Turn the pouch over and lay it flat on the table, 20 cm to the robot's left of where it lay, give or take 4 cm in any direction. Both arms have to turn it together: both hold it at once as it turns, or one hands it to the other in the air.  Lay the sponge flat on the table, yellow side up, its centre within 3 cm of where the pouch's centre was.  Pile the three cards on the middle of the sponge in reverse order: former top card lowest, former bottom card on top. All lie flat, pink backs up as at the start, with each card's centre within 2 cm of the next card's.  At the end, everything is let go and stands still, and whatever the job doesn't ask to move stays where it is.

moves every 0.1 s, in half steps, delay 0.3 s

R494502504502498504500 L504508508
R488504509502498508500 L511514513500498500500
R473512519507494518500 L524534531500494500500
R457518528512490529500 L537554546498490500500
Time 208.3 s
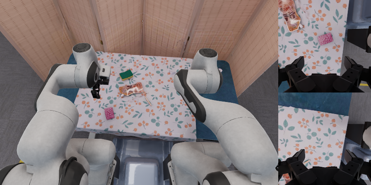C560 R571703361501600496500496400085e569616245 L447700369501600501497501400085e444615250

R463520524509490526500 L536552540496490500500
R459526524510490528500 L543564546494490500500
R455530526510488530500 L545566552494488498500
R448532531512486535500 L549568561496486498500
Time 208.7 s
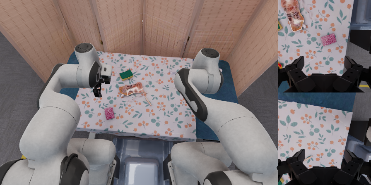C560 R568703363495600500502500400085e570616246 L449702373501600503499503400085e444614253

R446534533514486537500 L554572567494486498500
R446534533514486537500 L556574571494484498500
R446534533514486535500 L558576573494484498500
R459526522509490526500 L543558556494488498500
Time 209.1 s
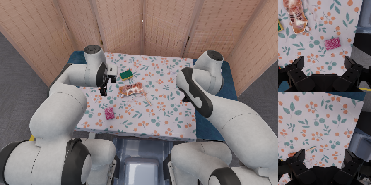C560 R562705367480598505506506400085e573615248 L454711379501600503503503400085e445611264

R459526524509490526500 L543558556494488498500
R457526526512490527500 L545558560496488498500
R452528531514488533500 L550564565496486498500
R463526522509490526500 L541554552496490498500
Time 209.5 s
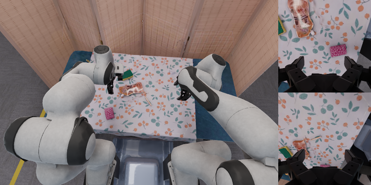C560 R556708371465593509510513401085e578613252 L461719388500600502509502400085e447608278

R463528524509490526500 L541560554494488498500
R459528528511490525500 L543564558496488500500
R454528533514490531500 L548570566496486500500
R465526524511492521500 L539558552496490502500
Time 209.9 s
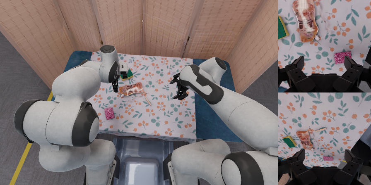C560 R550710375452587512512520403085e582612257 L466726395501600502514502401085e448608290

R465528528511492523500 L539562556496490502500
R460526532511490525500 L539566560496490502500
R456526536514490529500 L542570564498488502500
R448532545516488533500 L543582562498488500500
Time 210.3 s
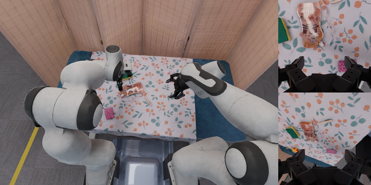C560 R544713378440579514513527404085e585611263 L471733401502600501520501402085e449610301

R445534551518486537500 L543592560496488500500
R456532544514488529500 L533578546496492500500
R456532544514486529500 L524570535496494502500
R458528546514486527500 L515558525
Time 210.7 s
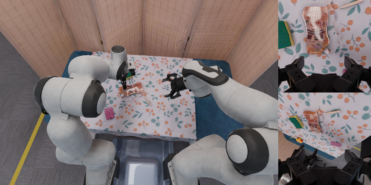C560 R537715382427567516512535407085e586610272 L476741409502600501525501403085e450613312

R456526544514488527500 L509550520
R470524536511490517500 L507536514
R474524533509492516500 L505530512
R478520529509492514500 L503524510
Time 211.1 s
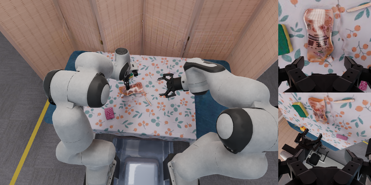C560 R530718387416552516510543410085e582609285 L479750413502600500527499404085e451617322

R477516527509494516500 L502520508
R481518523509494514500 L500520508
R481518521507494512500 L500520508
R485516517506496508500 L500520506
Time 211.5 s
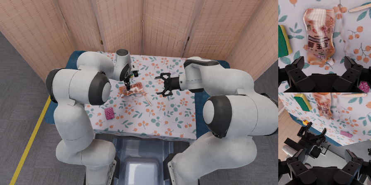C560 R526720390411544515509547412085e576609295 L480753413502600500527499404085e451618324

R485514519506496508500 L500518506
R485512517507496510500 L500516506
R487512515505496510500 L500516506
R493512512504498506500 L500514506
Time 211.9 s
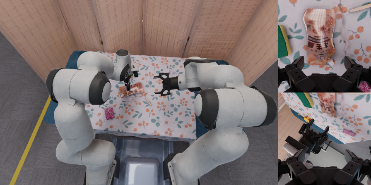C560 R524721392409539514508550414085e571610301 L480753413502600500527499404085e451619325

R497512510 L500514506
R498508508 L500512506
R498504506 L500510506
R498502506 L500510506
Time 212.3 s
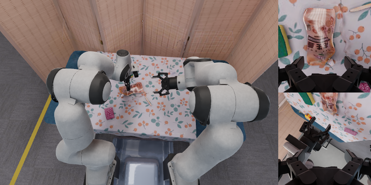C560 R522722393407535513508552415085e568611305 L480754413501600500527499404085e451619325

R498502506 L500508506
R498504504 L500508504
R498504504 L500506504
R498504504 L500506502
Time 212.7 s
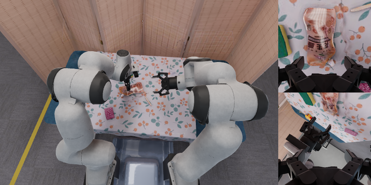C560 R522722394407535513508552415085e568612305 L480754414501600500527499404085e451619326

R498504504 L500506502
R498504502 L500506502
R498504502 L500506502
R500504502 L500506502
R500504502 L500506502
L500504502
hold
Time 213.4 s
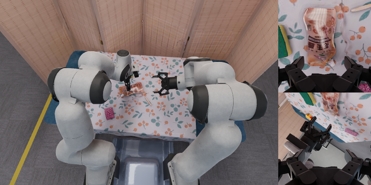C560 R522722394407535513508553415085e567612306 L480755414501600500528499404085e451620326

hold
hold
hold
hold
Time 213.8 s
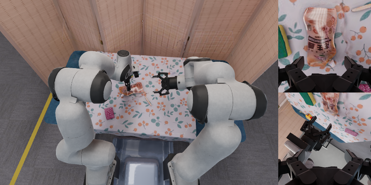C560 R522723394407535513508553415085e567612306 L480756414501600500528499404085e452620327

hold
hold
hold
hold
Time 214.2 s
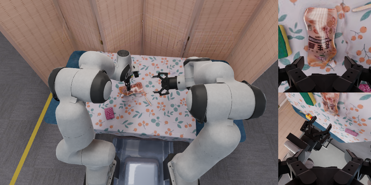C560 R522723394407534513507553415085e567612307 L480755414501600500528499404085e452620327

hold
L508512504
L517524509
L531548518
L541566526500502500500
L542572530
L536572528
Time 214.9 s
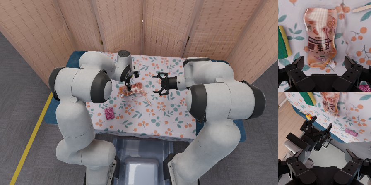C560 R522723394407535513508553415085e566612307 L481756415501600500528500404085e452621328

L525566527
L517554523
L511540519
L507532516
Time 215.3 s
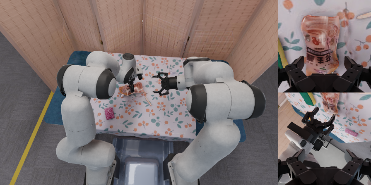C560 R522723394407535513508553415085e566612307 L486764417500600500527500404085e455625334

L503526512
L502522508
L500522506
L502518506
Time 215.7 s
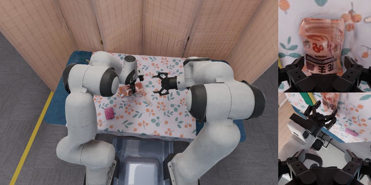C560 R522723394407535513508553415085e566612307 L488772419500600499527499404085e456630340

L502520506
L502520508
L502516506
L500512506
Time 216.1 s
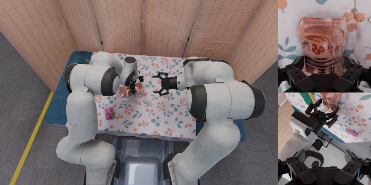C560 R522723394407535513508553415085e566612307 L488775419500600499527499404085e457632341

L500508506
L502506504
L502504504
L502504504
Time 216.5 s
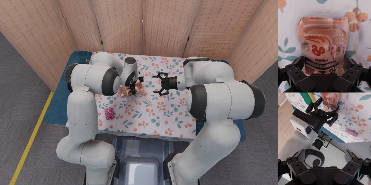C560 R522723394407535513508553415085e566612307 L488776419500600500527500404085e457633342

L502504504
L502504504
L502504504
L502502502
L500502502
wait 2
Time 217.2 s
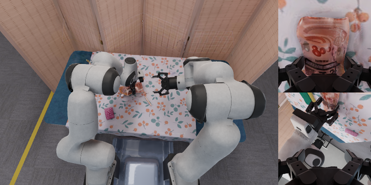C560 R522723394407535513508553415085e566612307 L488777419500600500527499404085e457633342

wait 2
L500498502500502498460
L500498500500502498460
L500498500500502500460
L498500498500502500460
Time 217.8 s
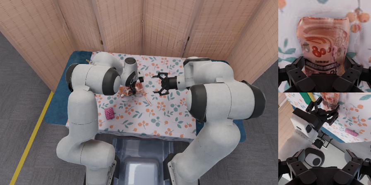C560 R522723394407535513508553415085e566612307 L489777419501600500527499404084e457633343

L498502494500502500460
L498502494500502500460
L498502494500502500460
L498502494
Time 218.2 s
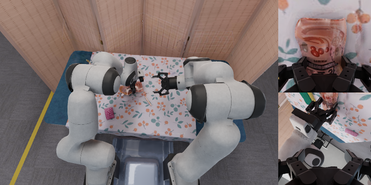C560 R522723394407535513508553415085e566612307 L489776420501600500527500404068e457633343

L498502494
L498502494
L498502494
L498502494
L498502494
L498502494
L498502494
L498502494
L498502494
L498502494
L498502494
R500500498500500500480 L498492494
R500500498500500500480 L498482494
R500500498500500500483 L494460492496502498490
R500500500500500500493 L489438491492504496490
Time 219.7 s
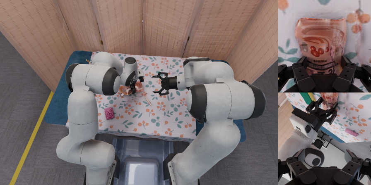C560 R522723394407534513508553416083e566612307 L489776420501600500527500404068e457633343

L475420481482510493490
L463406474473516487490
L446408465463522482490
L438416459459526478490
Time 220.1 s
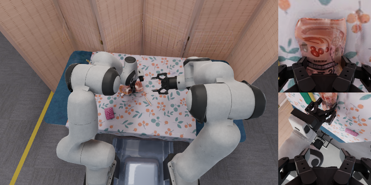C560 R522723394407534513508553416065e567612307 L488774421500600499526499404068e456632342

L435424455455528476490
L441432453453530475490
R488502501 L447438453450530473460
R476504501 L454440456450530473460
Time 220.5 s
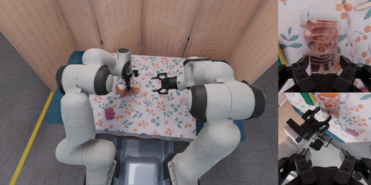C560 R522723394407534513508553416065e567612307 L480764418505598483518482403063e450629339

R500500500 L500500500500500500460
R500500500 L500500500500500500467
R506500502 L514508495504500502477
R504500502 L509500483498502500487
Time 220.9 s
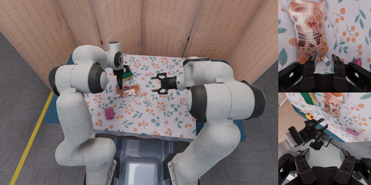C560 R521723394407534513508553416065e566612307 L469756413508592462506462408028e445629339

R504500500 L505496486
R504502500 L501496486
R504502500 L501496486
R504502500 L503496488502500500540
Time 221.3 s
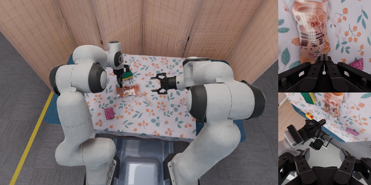C560 R521723394407534513508553416065e566612307 L469757414508593463506463407001e445630340

R504502500 L505498488506500500540
R504502500 L511500487516500503540
R504502500 L517500485524500505540
R504502500 L521498481530498506540
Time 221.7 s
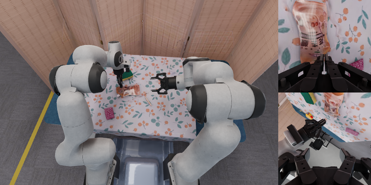C560 R521722394407534513508553416065e566612307 L469757414508593464507463407009e445629340

L521492475532498508540
L516486471530498508540
L512484469530498508535
L508486471530498508526
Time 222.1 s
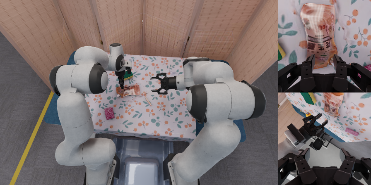C560 R521723394407534513507553416065e566612306 L472760417506597476509475404045e446628338

L502486472522498507517
L498488470518498505508
L496486472514498503500
L493486474510498503500
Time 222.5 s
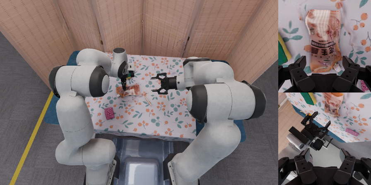C560 R522723394407534514507553416065e567612306 L475761417503600491511491401081e448625334

L493486476
L491486476
L493486478
L493486478
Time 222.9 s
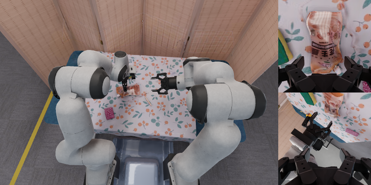C560 R522723394407534514507553416065e567612306 L476761416502600498512498401085e449623332

L493486478
L493486478
L493488478
L493488480
L495490486
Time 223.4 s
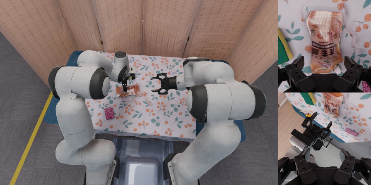C560 R522723394407534513507553416065e567612306 L476761416502600499512499401085e449622331

L497494490
L498496492
L498498494
L498498494
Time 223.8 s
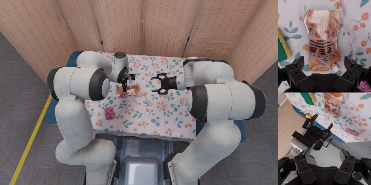C560 R522723394407534513507553416065e567612306 L476759415501600499512499401085e449621329

L498498494
L500498494
L500498494
L500498496
L498498496
L498498496
L498498496
L500498496
L500498496
L500498496
L500498496
L506508498
L514520501
L528542506
L537558510498502500500
L535564514
L529568516
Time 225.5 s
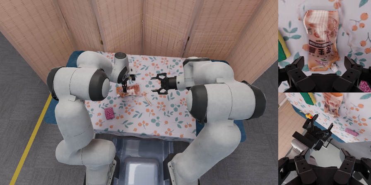C560 R522723394407534513508553416065e567612306 L476760414501600500512500401085e450621329

L521564523
L515558525
L511546523
L509540522
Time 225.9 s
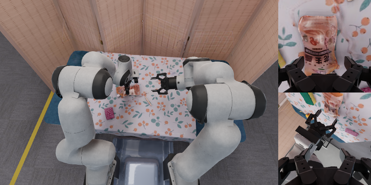C560 R522723394407534513508553416065e567612306 L481766413500600499511499401085e452624333

L507536520
L505534520
L505536518
L505532518
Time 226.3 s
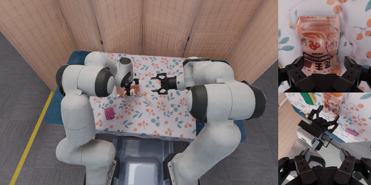C560 R522723394407534513508553416065e567612306 L481771413500600499511499401085e452627337

L507532518
L507532518
L507528518
L507524518
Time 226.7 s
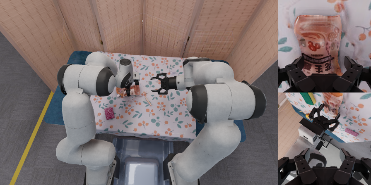C560 R522723394407534513508553416065e567612306 L481774414500600499511499401085e453628338

L505520518
L505516518
L505516514
L505514512
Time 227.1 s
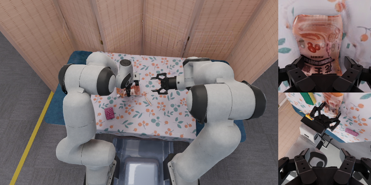C560 R522723394407534513508553416065e567612306 L482775414500600499511499401085e453629339

L505514510
L505512510
L502512508
L502512508
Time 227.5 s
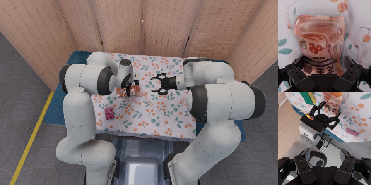C560 R522723394407534513508553416065e567612306 L482776415501600499511499401085e453630340

L502512508
L502512508
L502512508
L502512508
L502510506
L502508504
L502506502
L500504500
hold
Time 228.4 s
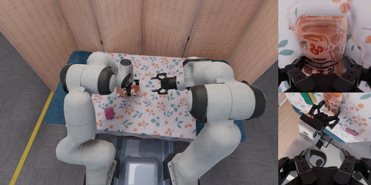C560 R522723394407534513508553416065e567612306 L482777416501600499511499401085e453631341

hold
hold
hold
hold
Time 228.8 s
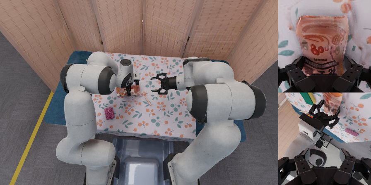C560 R522723394407534513508553416065e567612306 L482777416501600499511499401085e453631341

hold
hold
L500498500
hold
hold
hold
hold
hold
L500498502
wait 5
L498498502
L496498502
L496498502
L496500502
L496500502
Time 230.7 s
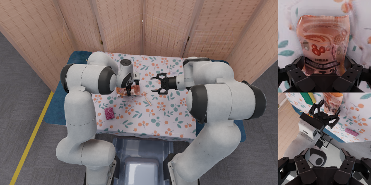C560 R522723394407534513508553416065e567612306 L482777416501600499511499401085e453632342

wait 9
L500500500500502498491
L500500498500502498491
L500500498500502498493
L502504492
L502504492
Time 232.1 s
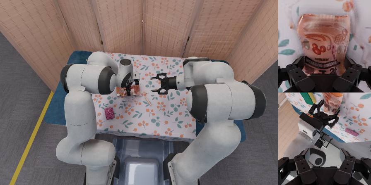C560 R522723394407534513508553416065e567612306 L482777417501600499512499401080e453632342

L502504492
L502504492
L502504492
L504504492
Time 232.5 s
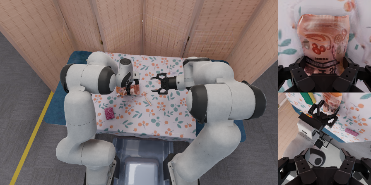C560 R522723394407534513508553416065e567612306 L481777417501600499511499401076e453632342

L504504492
L504504492
L504504492
L504504492
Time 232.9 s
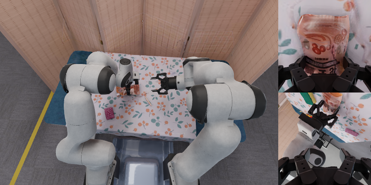C560 R522723394407534513508553416065e567612306 L481777417501600499511499401076e453632342

L504504492
L504504492
L504504492
L504504492
L504504492
L504504492
L504504492
L504504492
L504504492
L504504492
L504504492
L504504492
L504504492
L504504492
L504504492
L504504492
L504504492
L504504492
L504504492
L504504492
L504504492
L504504492
L504504492500498500494
L504504492500498500494
L504504492
L504504492
L504504492
L504504492
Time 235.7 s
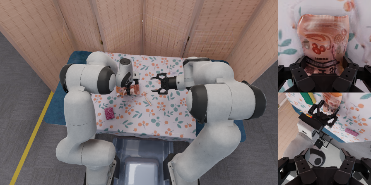C560 R522723394407534513508553416065e567612306 L481777417501600499511499401074e453632342

L504504492
L504504492
L504504492
L504504492
L504504492
L504504492
L504504492
L504504492
L504504492
L504504492
L504504492
L504500492
L504496492
L504486492
L504476492
L504472492
L504468492
L502468494
L500468496
L498470500
L498470500
L498470502
L498470502
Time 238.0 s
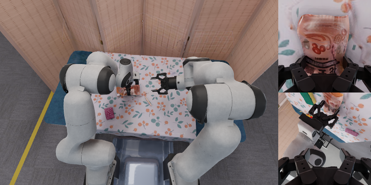C560 R522723394407534513508553416065e567612306 L482777416501600498511498401074e453631341

L498470502
L498470502
L498470502
L498470502
L496476502
L498486500
L498494500
hold
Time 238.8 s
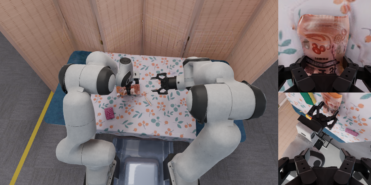C560 R522723394407534513508553416065e567612306 L482774417501600499511499401074e453630340

hold
hold
hold
hold
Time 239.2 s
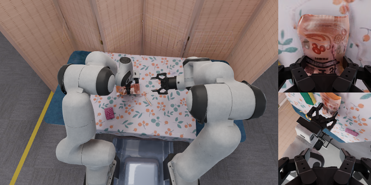C560 R522723394407534513508553416065e567612306 L482773416501600499511499401074e452629339

L500494502
L500488502
L494474500496502498490
L490462497492504496490
L478450493482508495490
L468444492475512491490
L457444490467516490490
L451446491461518486490
